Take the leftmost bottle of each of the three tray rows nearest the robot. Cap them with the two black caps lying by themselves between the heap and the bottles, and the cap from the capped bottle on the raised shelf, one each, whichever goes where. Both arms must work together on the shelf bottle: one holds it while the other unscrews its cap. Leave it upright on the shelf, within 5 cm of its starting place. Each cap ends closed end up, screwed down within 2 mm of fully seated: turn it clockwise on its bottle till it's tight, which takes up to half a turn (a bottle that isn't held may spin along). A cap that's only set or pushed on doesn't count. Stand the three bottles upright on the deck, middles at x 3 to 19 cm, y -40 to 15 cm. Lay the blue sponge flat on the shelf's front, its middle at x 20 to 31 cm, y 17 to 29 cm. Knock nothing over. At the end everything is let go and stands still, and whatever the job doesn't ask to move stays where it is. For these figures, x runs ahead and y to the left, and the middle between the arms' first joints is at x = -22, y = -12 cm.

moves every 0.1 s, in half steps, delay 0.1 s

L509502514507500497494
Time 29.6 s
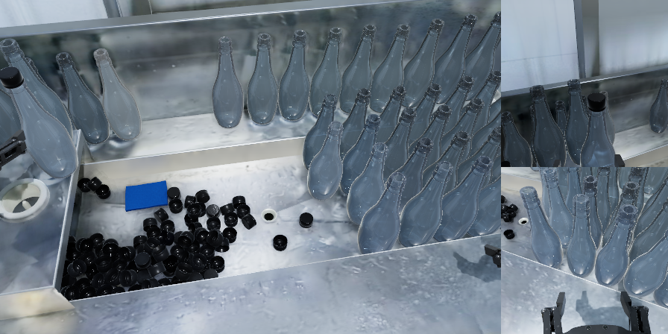C550 R602647337458559569586501551070e616650225 L407609357507527596600504491071e406647236

L518504530515500495494
L531516551520502492500
L536518564524502491500e532526513
L528520563514502493500e522512523
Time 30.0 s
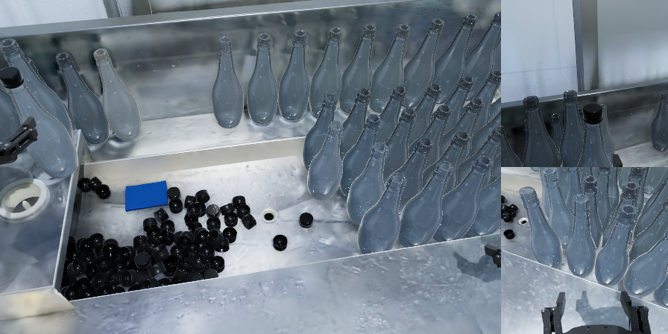C550 R602647337458559569586501551070e616650225 L411608365508513599600502492066e410651238

L517520556
L508502540
L507498528
L501498515
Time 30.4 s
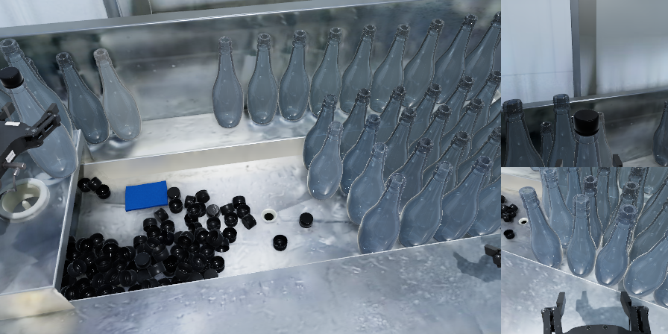C550 R602647337458559569586501551070e616650225 L414611375509510599600500491066e413651243

L501500506
hold
hold
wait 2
R500500500500500500480 L502500500502500500460
